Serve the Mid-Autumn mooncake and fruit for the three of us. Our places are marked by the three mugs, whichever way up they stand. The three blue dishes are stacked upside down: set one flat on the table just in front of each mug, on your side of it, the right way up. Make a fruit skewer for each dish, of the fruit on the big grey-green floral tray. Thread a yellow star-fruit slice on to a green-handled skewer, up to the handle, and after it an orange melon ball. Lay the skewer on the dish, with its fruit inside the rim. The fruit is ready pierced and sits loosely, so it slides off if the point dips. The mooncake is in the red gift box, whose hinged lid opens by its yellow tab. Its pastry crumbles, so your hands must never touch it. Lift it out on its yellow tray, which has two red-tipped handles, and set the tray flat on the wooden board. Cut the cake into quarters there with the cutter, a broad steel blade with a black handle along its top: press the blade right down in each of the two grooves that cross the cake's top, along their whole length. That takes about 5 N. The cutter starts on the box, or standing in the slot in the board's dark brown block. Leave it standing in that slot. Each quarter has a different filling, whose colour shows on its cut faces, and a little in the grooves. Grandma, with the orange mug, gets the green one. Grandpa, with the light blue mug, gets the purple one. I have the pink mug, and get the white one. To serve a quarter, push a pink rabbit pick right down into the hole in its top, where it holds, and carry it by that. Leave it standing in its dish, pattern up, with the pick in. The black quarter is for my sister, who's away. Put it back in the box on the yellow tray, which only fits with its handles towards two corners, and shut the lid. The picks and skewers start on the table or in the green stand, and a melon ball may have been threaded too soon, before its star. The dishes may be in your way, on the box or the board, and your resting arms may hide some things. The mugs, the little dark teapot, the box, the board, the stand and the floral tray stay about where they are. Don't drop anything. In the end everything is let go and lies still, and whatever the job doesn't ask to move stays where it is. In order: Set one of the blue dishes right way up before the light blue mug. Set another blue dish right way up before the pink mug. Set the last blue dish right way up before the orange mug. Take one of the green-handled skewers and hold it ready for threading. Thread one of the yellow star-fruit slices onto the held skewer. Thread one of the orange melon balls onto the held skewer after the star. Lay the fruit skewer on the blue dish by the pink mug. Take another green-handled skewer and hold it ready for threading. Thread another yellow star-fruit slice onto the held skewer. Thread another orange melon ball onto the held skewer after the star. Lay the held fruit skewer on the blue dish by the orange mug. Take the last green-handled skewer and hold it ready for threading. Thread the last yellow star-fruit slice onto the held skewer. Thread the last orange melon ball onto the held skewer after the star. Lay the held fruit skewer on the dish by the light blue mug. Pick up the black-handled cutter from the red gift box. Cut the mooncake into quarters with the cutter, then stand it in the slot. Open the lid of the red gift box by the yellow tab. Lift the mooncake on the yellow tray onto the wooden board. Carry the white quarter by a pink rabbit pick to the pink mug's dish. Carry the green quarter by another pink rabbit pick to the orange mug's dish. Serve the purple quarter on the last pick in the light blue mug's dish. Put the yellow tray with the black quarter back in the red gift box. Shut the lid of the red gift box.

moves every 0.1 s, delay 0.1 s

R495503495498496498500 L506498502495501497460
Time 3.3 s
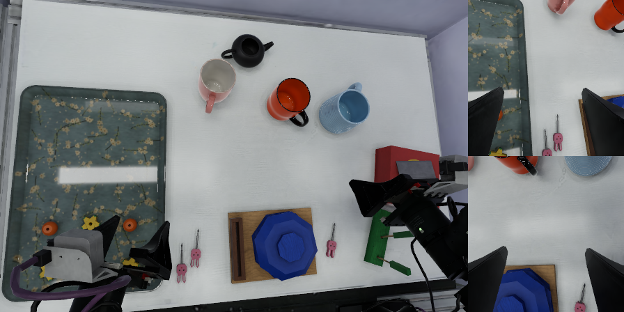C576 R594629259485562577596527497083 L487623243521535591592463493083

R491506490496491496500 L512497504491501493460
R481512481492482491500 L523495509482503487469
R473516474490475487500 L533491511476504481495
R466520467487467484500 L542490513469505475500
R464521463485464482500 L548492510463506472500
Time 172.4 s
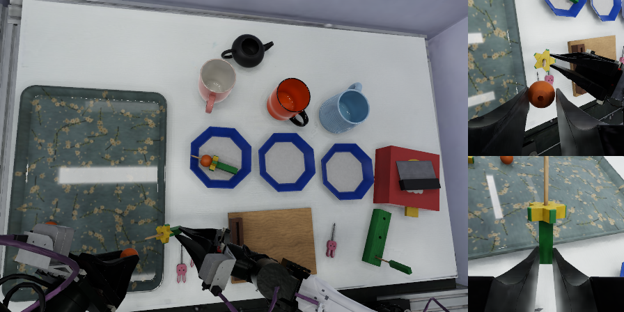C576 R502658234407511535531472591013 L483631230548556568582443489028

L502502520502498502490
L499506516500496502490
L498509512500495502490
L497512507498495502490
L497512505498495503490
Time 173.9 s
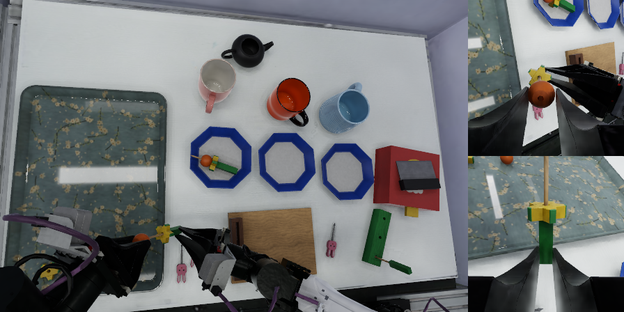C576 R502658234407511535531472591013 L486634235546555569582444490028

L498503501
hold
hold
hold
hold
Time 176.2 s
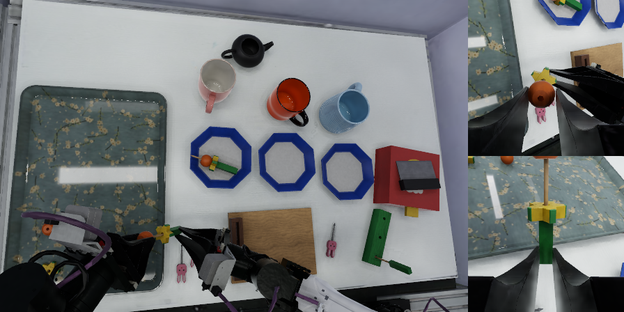C576 R502658234407511534530472591013 L489639235545557569583445490028

L513519503
L509512503
L504506503
L500500502
L499499502
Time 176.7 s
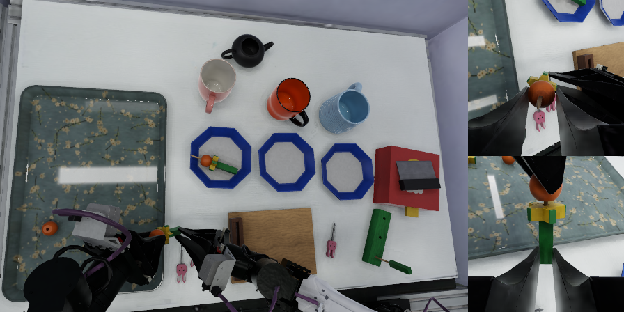C576 R502658234407511534530472591013 L493645236545557569583445491028

hold
hold
L499500501501500499522
L499500501501500499522
L500500500500500499518
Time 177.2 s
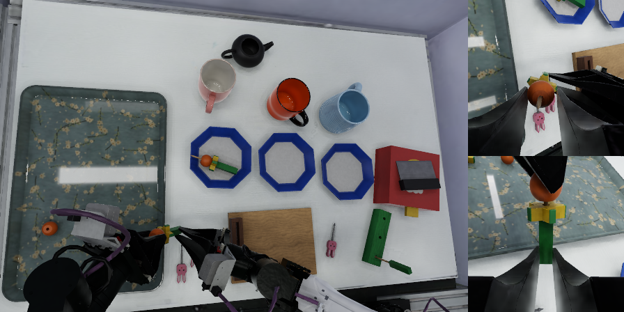C576 R502658234407511534530472591013 L492645236545556569583445491047

hold
hold
hold
hold
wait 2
L495494493
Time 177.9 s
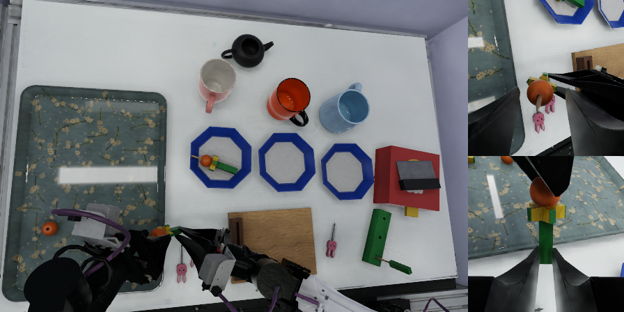C576 R502658234407511534530472591013 L493644236546556569583444490048

L490488486
L484481478
L482474472
R509496504498502498490 L494477469503511503500
R517492509495504497490 L508485466506518505500
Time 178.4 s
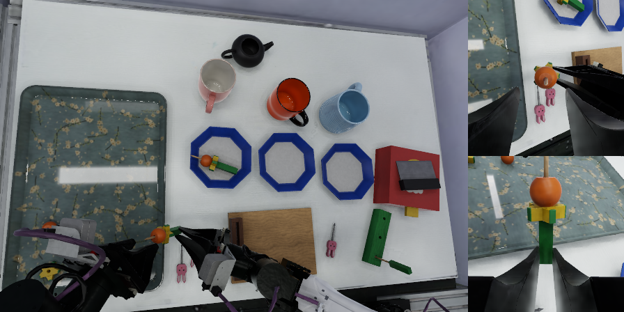C576 R502658234407511534530472591013 L485637231542554573583444494048

R535483517490509493490 L532501465512530507500
R551472525486513491490 L547509466518536508500
R564464533482517490490 L555516469522539509500
R571467534479519488490 L554519473523539509500
R578488531474522483490 L547513482524534509500
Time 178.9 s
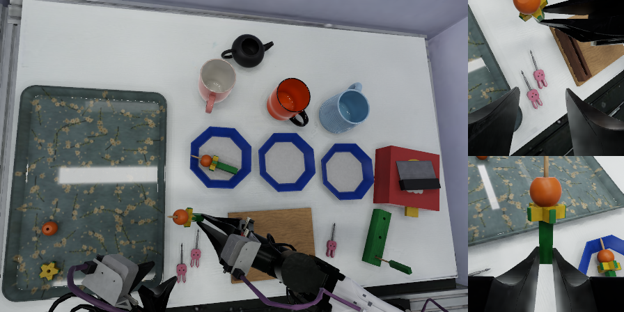C576 R518645245414521546542480588013 L502640218566544561575457450048

R581505529470523480490 L541511488525530509500
R583520528467527479490 L531508494523522508500
R587530527465529479490 L522506499521516507500
R586539522465531480490 L510502506515507505500
R584543518466532481490 L503501509511502504500
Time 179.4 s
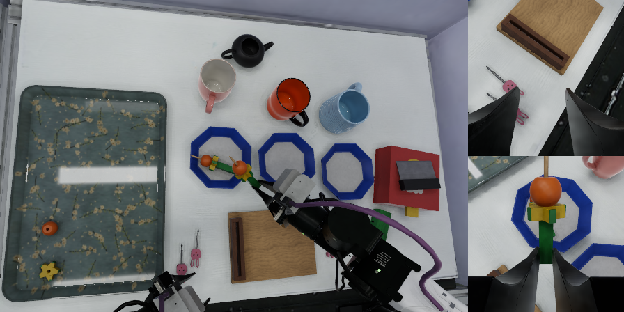C576 R547646262440554559568495573013 L516643211582538543554475420048

R567546510471526485490 L498500510507499503500
R551552504476521487490 L498502507505499503500
R533550496482513491490 L498503505504499503500
R518540494488508494490 L498504504503499503500
R510524494493504497490 L498504504502499503500
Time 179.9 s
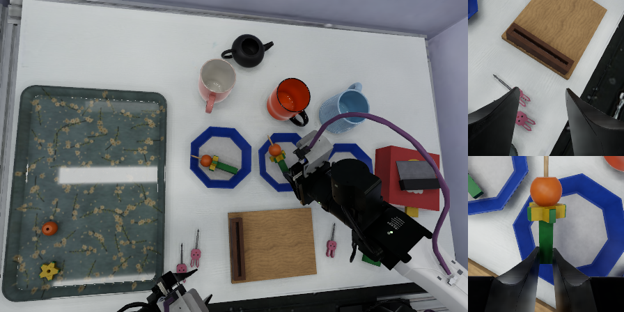C576 R564660267463574556583499556013 L516643213581536546555479419048

R508516494495503498490 L499503502
R507511496497502499490 L500502501
R507509497497502499490
R506509496497502499490
R506509496497502499490
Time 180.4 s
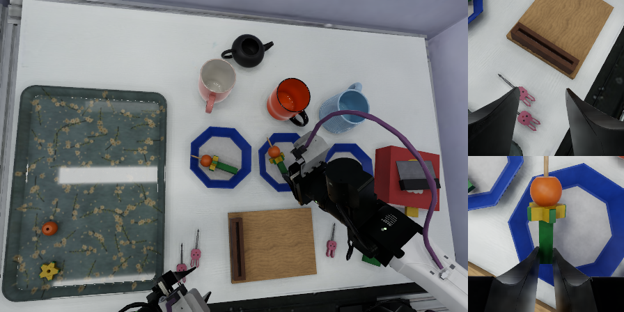C576 R564662267464575555583500555013 L515643214580537547556482419048

R506508497497502499490
R504506498
R503504499
R501502498
R501501498
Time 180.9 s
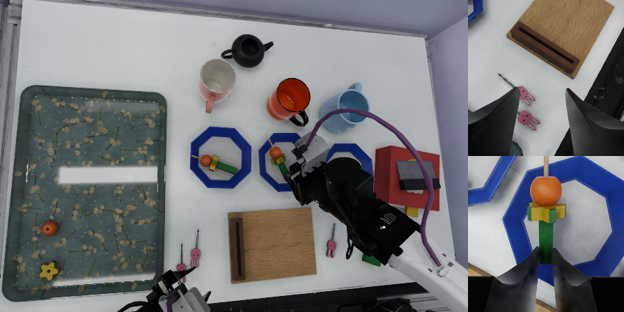C576 R566664266465577554584500554013 L515644214580538547556482419048

R501501498
R501501498
R501501498
hold
hold
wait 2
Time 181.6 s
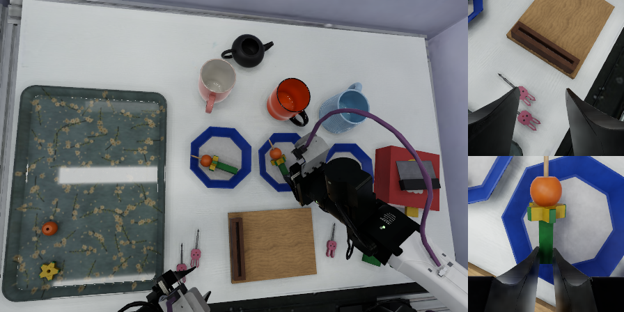C576 R566664266466577554585500553013 L515644214580538547556482419048

hold
R501503500497500498490
R502508500494500496490
R503511501492500495490
R502510503493500496490
R501506504496500498490
R499504504
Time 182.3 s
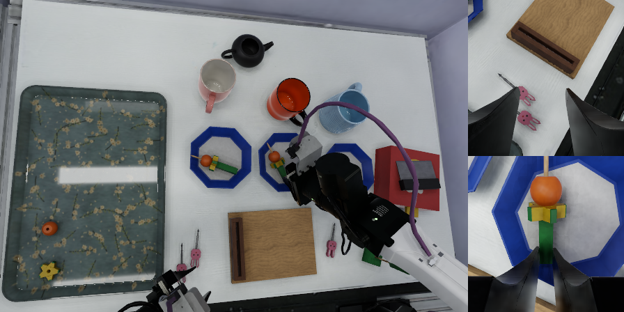C576 R567669265470583548585500553013 L515644214580538547556482419048

R499504503
R499504502
R499504502
R499504502
R499504502
R499504502
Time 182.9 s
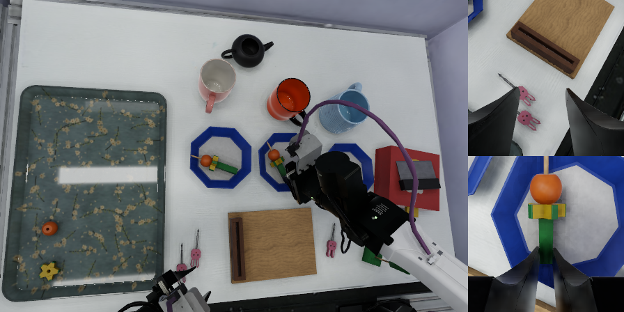C576 R567669265470583548585500553013 L515644214580538547556482419048

R500503501
R501504499
R501503498
R501503498
R502503498
R502503497
R502503497
R502502497499499499514 L510500500501502500486
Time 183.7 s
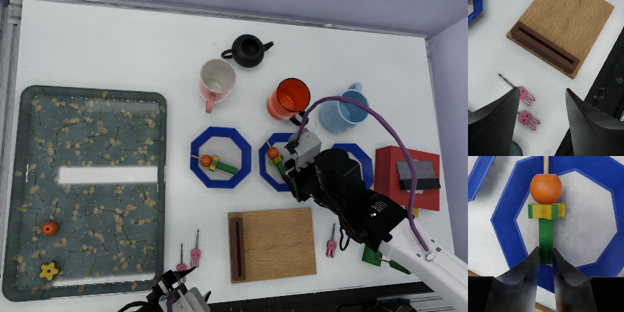C576 R567669267470582548585500553013 L515644214580538547556482419048

R502501497499500499514 L521501499502504499486
R502500497499500499513 L536503500504506499490
R499493500 L544502505506504499500
R498481500503499502500 L553498511510502497500
R499473499503499502500 L560492516512501495500
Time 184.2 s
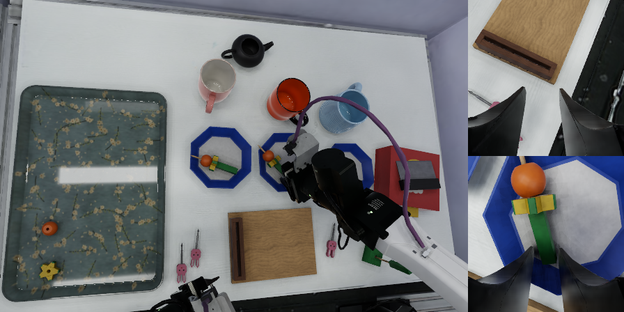C576 R568671265472585545585500553026 L530648208586540531541481411035

R502460495503499502500 L564488520514501493500
R503447492504499502500 L566484522515501491500
R506444495516499507500 L570477522517502489500
R507444500528499512500 L576467521518504486500
R514449504537500517500 L584460520519506483500
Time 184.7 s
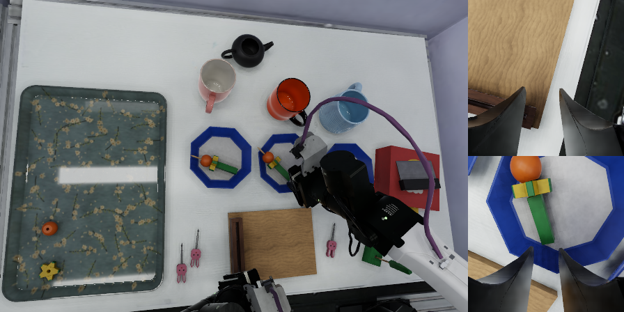C576 R572664260471583547585499553026 L553658208587544521530486406035

R518450512543501519500 L588462519519508484500
R526430524537507518500 L591469516519510485500
R532409530529511517500 L592472513519511487500
R537391531520514515500 L593474511519512487500
R542392522513514513500 L593475508518514488500
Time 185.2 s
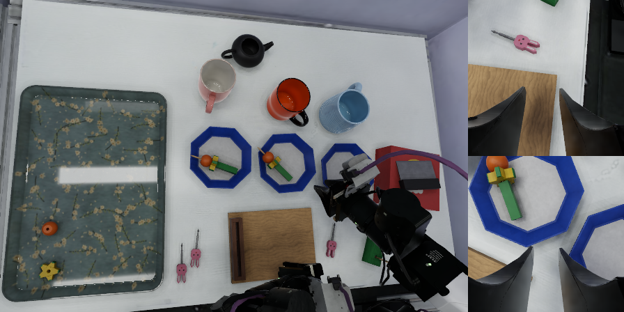C576 R587649264468562572590498543026 L586657211593534512514497401035

R544402509505512511500 L587477506517514489500
R546415498499511510500 L581481504516514491500
R546431486500504506500 L563483503513511493500
R546440478503498503500 L549485502511509495500
R536457472507491500500 L527488502508506497500
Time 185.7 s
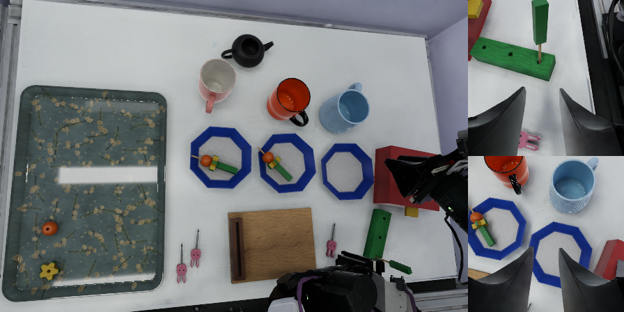C576 R609619269477557578597504526026 L616655212597525500498509400035

R525464472510486498500 L513489503506503498500
R507471480511485498500 L505490504505501499500
R495476488510487499500 L504490504504500499500
R489480493508490500500 L504490505504500499500
R490481496508493500500 L504489504504500499500
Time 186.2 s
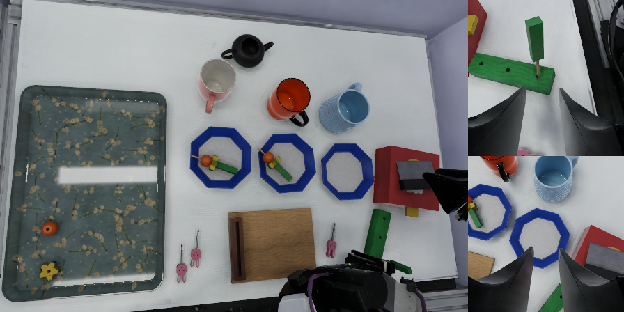C576 R618615263471556577594502534026 L618655212597525498495512401035

R492481497508495500500 L504489504503500498500
R493480498508496500500 L503491504
R494481499508497500500 L501495503
R495484500507498500500 L500496502
R497488502505499500500 L500497502
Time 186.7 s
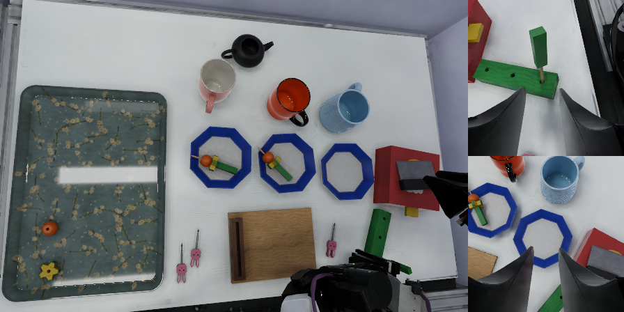C576 R616612262468553579593501537026 L619653212597524498494515401035

R499493504503500500500 L500498502
R499497504 L500498501
R499498503 L500498501
R499499502 L500497501
L500498501
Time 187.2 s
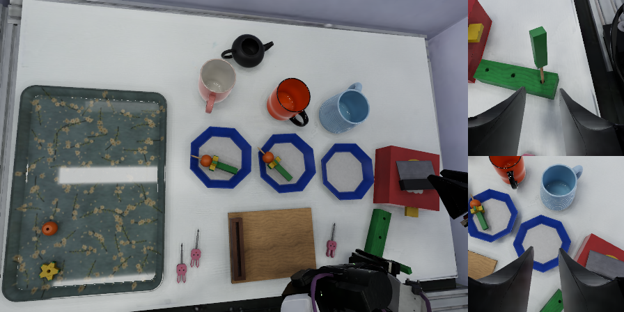C576 R616610262468550580593500537026 L619653212597524498494515401035

L500498500
R501502501 L500498500
R501502501 L500498500
R501502501 L500498500
R501502500 L500498500
R501502500 L500498500
L500498501
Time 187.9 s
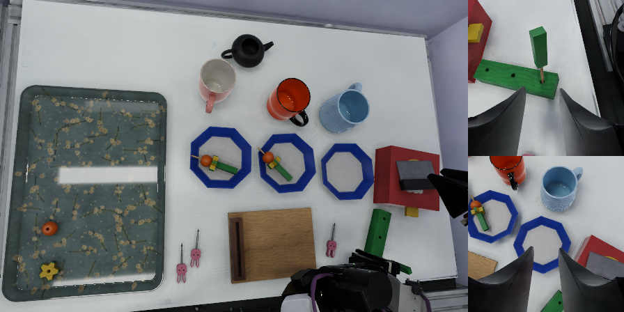C576 R616610263468550580593500537026 L619653212597524498494515401035

hold
L500498500
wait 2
L507500501500497498500
L515502501500495496500
L521503502500494495500
L525507500499495495500
L522516499498497498500
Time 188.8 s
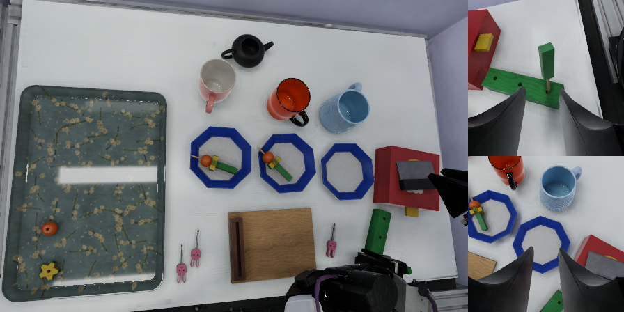C576 R616610263468551580593499537026 L624650213598518502499517401035

L518519500498497500500
L516516501498498501500
L516514500
L512514498
L507518497498499503500
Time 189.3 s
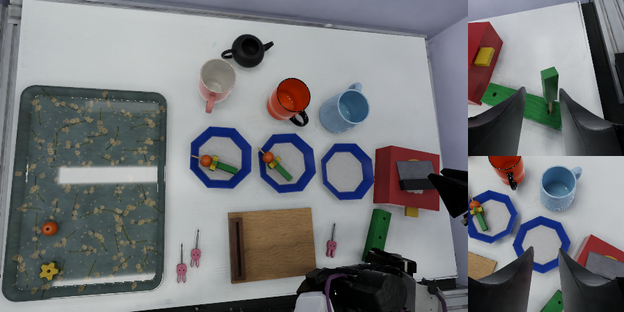C576 R616610263468551580593500537026 L630649214599515503501517401035

L502523496497499504500
L501523497497499504500
L501523497497500504500
L501522497498500504500
L501519497498500504500
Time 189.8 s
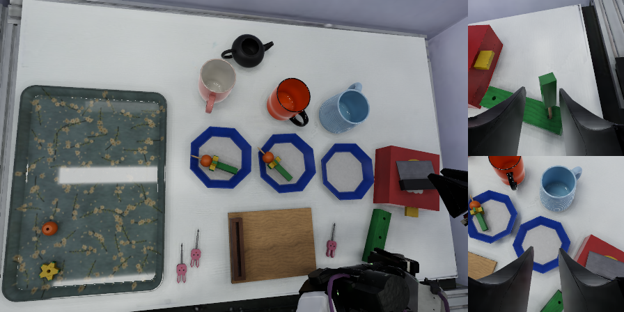C576 R616610263468551580593500537026 L630652214599517504501515401035

L501511497
L500502499
L500497500
L500497501
L500498501
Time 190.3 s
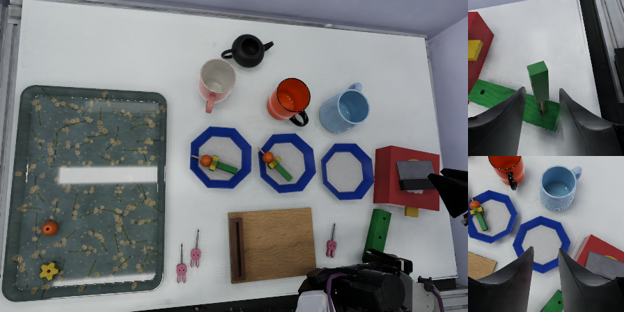C576 R616610263468551580593500537026 L631656213598519503501514401035

L500498501
L499498501
hold
L499498501
L499498501
L500498501
L500498501
L500498501
L500498501
L500498501
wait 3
L500498500500500500466
L500498500500500500466
L500498500500500499478
L500498500500500499486
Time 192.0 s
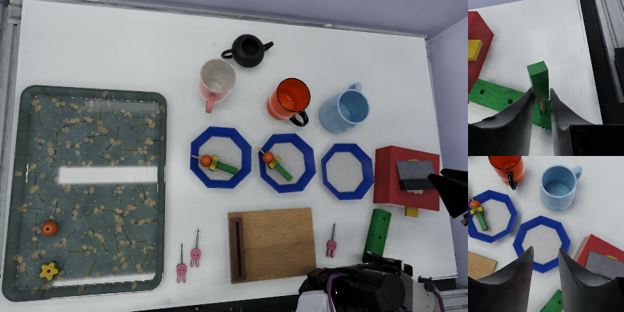C576 R616610263468551580593500537026 L631656213598519503501514401015

L500498500500500499486
L500498500501500499486
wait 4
L499498502497500498490
L498498505493500496490
L497497506489500494490
L496498507486500493490
L494501507486501494490
L494502506486501494490
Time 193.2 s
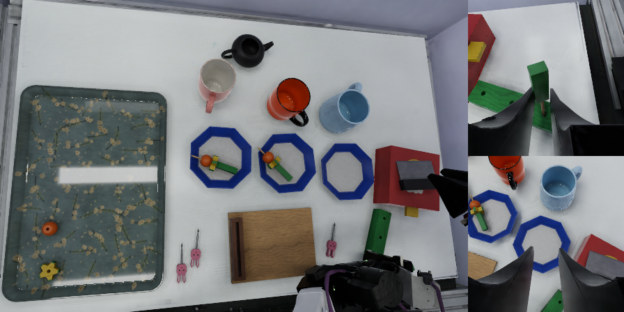C576 R616610263468551580593500537026 L630653215599514503503505400015

L496500504490501496490
L497497502493501498490
L497496500496501500490
L497493498497502500490
L497488498498502500490
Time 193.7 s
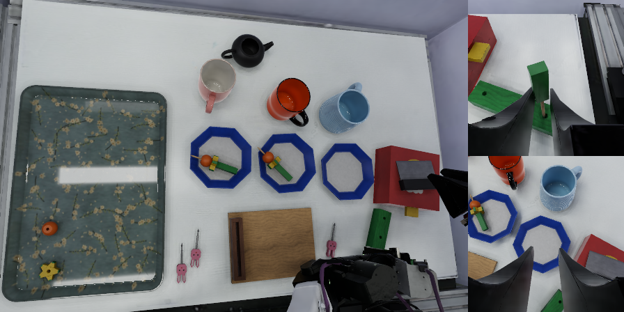C576 R616610263468551580593500537026 L630651216599510503503498400015

L497483499
L497484499
L498487499
L498491499
L498495499498501501490
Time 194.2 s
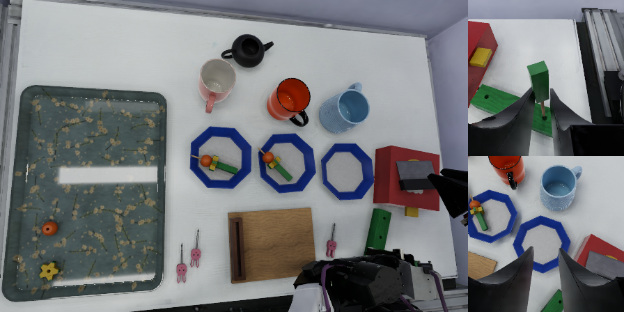C576 R616610263468551580593500537026 L630648216600509503503498400015

L498495499
L499495499
L499494500
L499495500
L500496501
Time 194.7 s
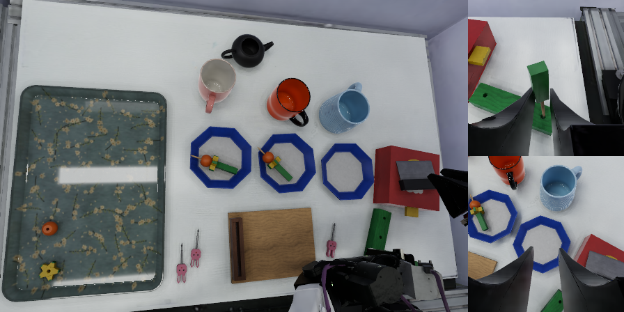C576 R616610263468551580593500537026 L629648216599510502502496400015

L501497500
hold
hold
hold
hold
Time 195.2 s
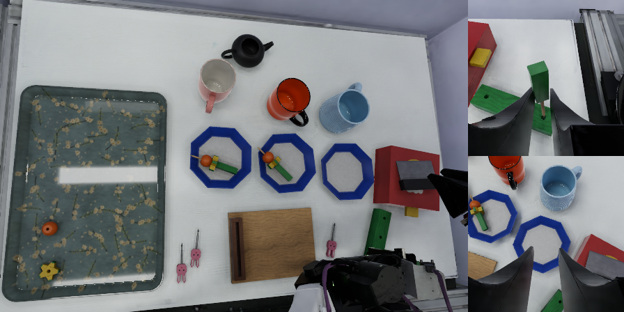C576 R616610263468551580593500537026 L629647216599510502502496400015

hold
R494502497496499504522 L497491500501500500490
R488504494492498507522 L494481500502499501490
R475507488483497513515 L471479503513495502490
R463506483477496519500 L449480507523491503490
R453503477472495525500 L425490512535487505490
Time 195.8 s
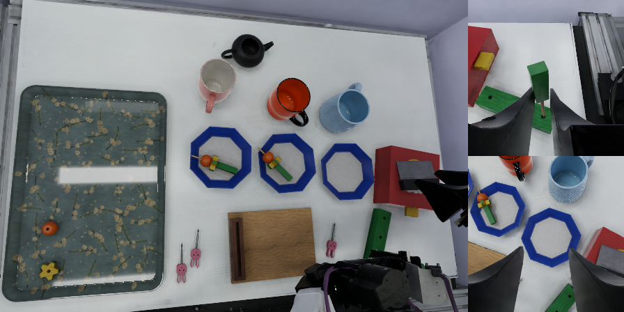C576 R611614261463559572592512538047 L623640215599511503503501400015

R448505472467495528500 L416496517542484505490
R446507468464495530500 L413499522547482505490
R444507466462495531500 L413498525549481505490
R443505465461496532500 L412495527551480505490
R443502466461496533500 L411492527551480505490
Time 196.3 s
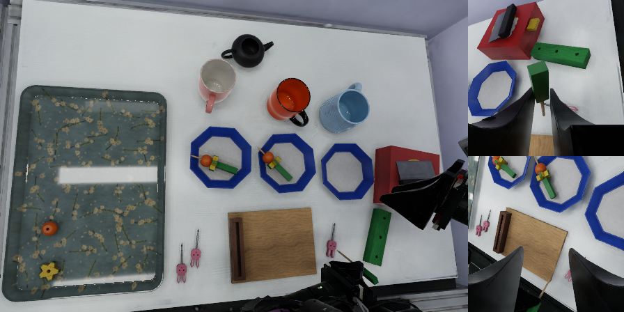C576 R593620251440569541580553528047 L589638217596512524516548414015

R443499468462496533500 L413489536553482505490
R444499468462495533500 L416487544554483505490
R445503472467496529500 L433487557552488506490
R446504480473497525500 L449488561548493507490
R454502491484498518500 L473489549539501507490
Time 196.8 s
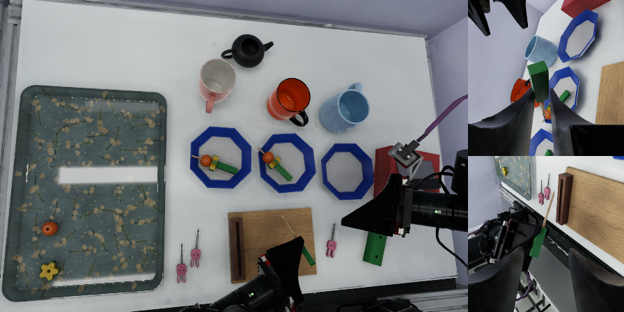C576 R573626239419558509558581499047 L558632235588497547526587458015

R461500500492499513500 L488496535530506508490
R476495505498500509500 L502500512520508506490
R487493505500501507500 L508498500514508503490
R494492504501501505500 L507500495508505502490
R497493502500500504500 L505506496505503502490
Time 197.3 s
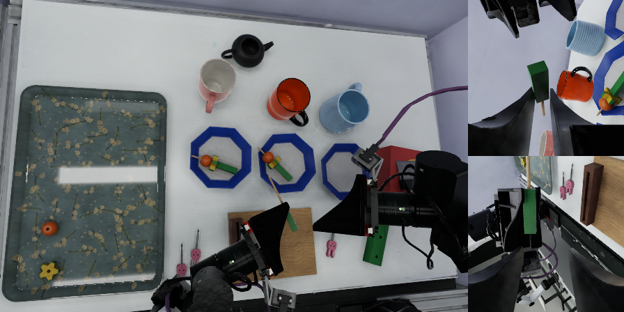C576 R564628239415552505552585492047 L553629245590490543520596479015

R498493500500499504500 L503509498502501502490
R498493499500498504500 L502509500
R498494499501498503500 L502510500
R499496500 L501507500
R500497500 L501504499
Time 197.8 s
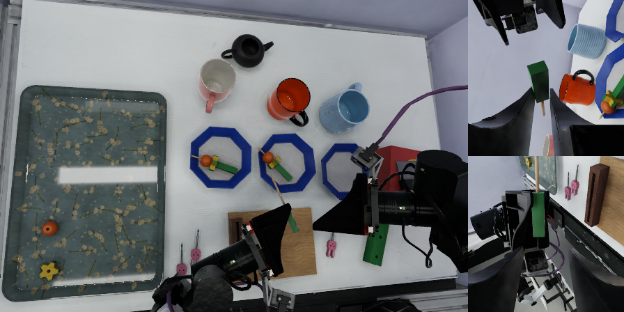C576 R563627239413550505550587493047 L554631245590491542519596481015

R500498501 L500502499
L500502499
L500503499
L500503500
L499503500
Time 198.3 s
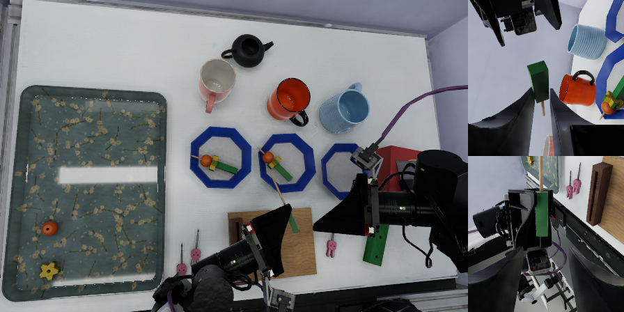C576 R563626239413549504549587493047 L554630244591490541519597482015

L499503501
L499503501
L499503500
L499502500
L499502500
hold
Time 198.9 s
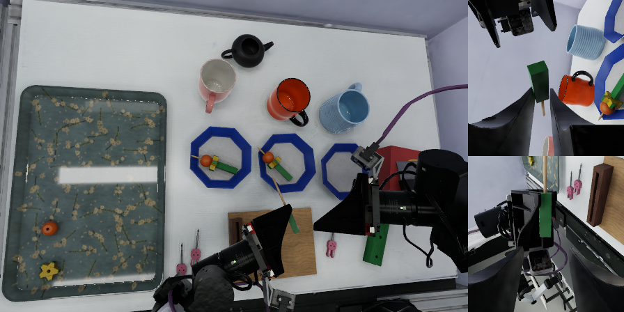C576 R563626239413549504549587493047 L554631244591491541518597481015

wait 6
R495503500
R489507501
R485509502
R482512502
R484514503
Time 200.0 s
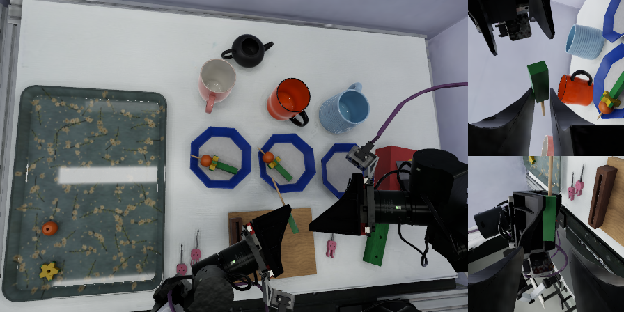C576 R559626239412548503548588496047 L554631244591491541518597481015

R485515503498503498500
R490514503498503498500
R495511503498503498500
R499509502499503498500
R500509501498503498500
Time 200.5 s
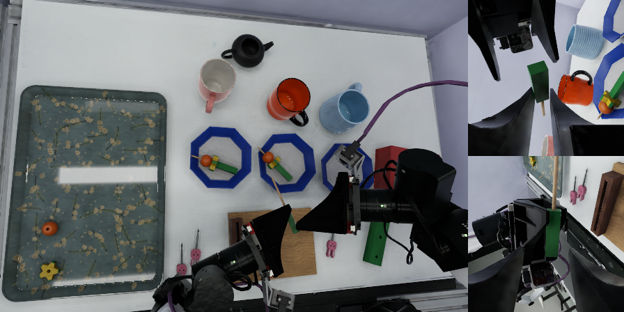C576 R556628240412548503548588496047 L554631244591491541518597481015

R500509501498503498500
R500509500498503498500
R500508500498502498500
R500504500
R499501500
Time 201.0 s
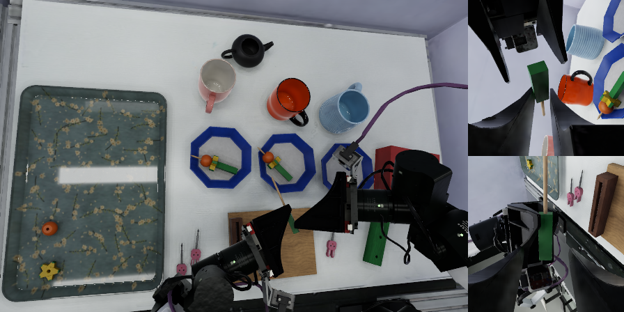C576 R556630240413550504550587493047 L554631244591491541518597481015

hold
hold
hold
R500500499500500500460
R500500499500500500460
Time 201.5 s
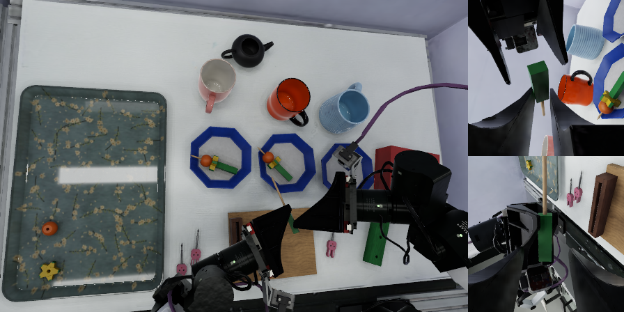C576 R556630240414550504550586493035 L554631244591491541518597481015

R500500499500500500464
R500500500500500500487
R500500500500500500488
R501500500500500500488
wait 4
L500499500501500500540
L500499500501500500540
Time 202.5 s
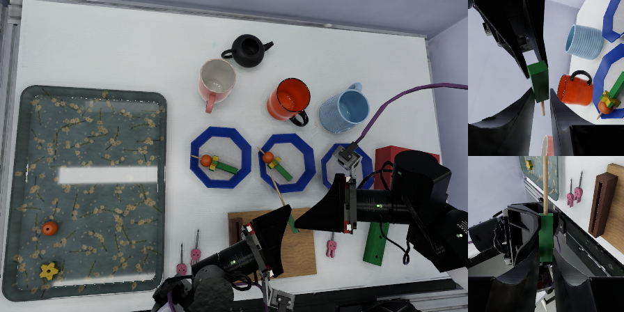C576 R556630240413550504550587493013 L554631244591491541518597481018

L500499500501500500538
L500499500500500500505
hold
hold
hold
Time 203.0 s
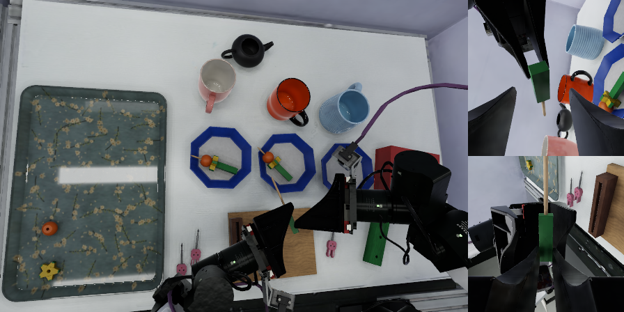C576 R556630240414550504550587493013 L554631244591491541518597481056

hold
L490501496
L479502492
L459505494492496498500
L443499498487492494500
L432499508476488490500
L428509513466485489500
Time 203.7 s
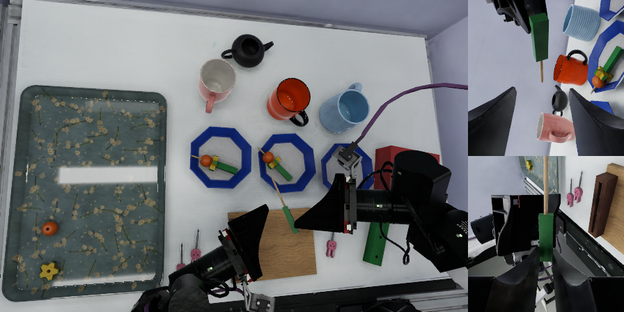C576 R556630240414550504550587493013 L537632244586491551524594476056

R506497498503499501490 L427520517457485489500
R512493497506498501490 L429533515451485489500
R496500495518493502490 L430544510447485488500
R479505494529490505490 L433547504446485487500
R457512494541485507490 L434542495448483485500
